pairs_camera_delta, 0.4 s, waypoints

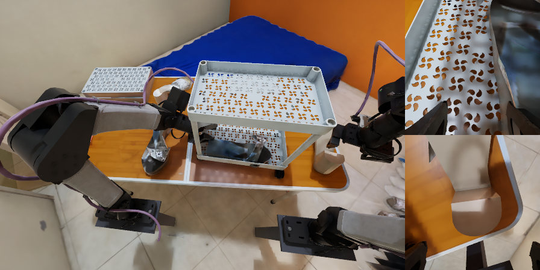R 453 49 507, 12 46 88, 88 36 -31, 89. L 39 -4 615, 83 30 46, -5 88 -48, 49. Camera 620, -5 -50 -86

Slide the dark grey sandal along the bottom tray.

R: position x=+0 y=+0 z=+0 grip=+1 | L: position x=-3 y=+1 z=-4 rotation rx=-0.9 ry=+1.3 rz=+1.1 grip=+1
